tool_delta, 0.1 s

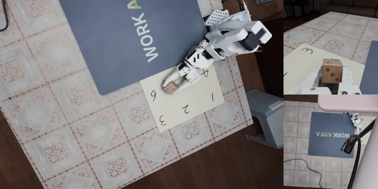R 222 579 -65, -61 32 -72, -76 -1 64, 29. Camera 622, 22 97 -14, 98 -22 0

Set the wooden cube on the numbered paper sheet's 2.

R502480503507501498489
